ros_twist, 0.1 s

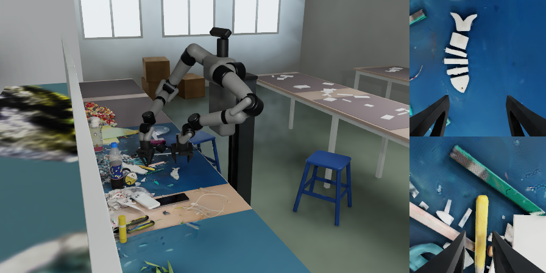R 446 -38 33, -5 5 -100, 67 74 0, 27. L 315 130 94, -8 -30 -95, -97 25 0, 59. Base. Camera 902 1721 842, -38 -86 -34, -91 41 0

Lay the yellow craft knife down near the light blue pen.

right_twist: {linear: {x: -0.001, y: 0.001, z: -0.030}, angular: {x: -0.01, y: 0.02, z: -0.04}}
right_gripper: {position: 0.027}
left_twist: {linear: {x: 0.000, y: 0.000, z: 0.000}, angular: {x: 0.00, y: 0.00, z: 0.00}}
left_gripper: {position: 0.060}
cmd_vel: {linear: {x: 0.000, y: 0.000}, angular: {z: 0.00}}
